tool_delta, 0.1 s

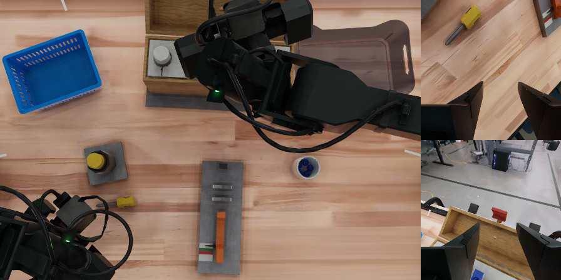R 27 640 262, -26 48 84, 94 -5 32, 44. L -200 774 -106, 37 91 -21, 73 -42 -54, 43. Camera 858, 0 99 11, 100 0 0

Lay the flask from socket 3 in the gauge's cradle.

R489501495518498488501 L500500500500500500501
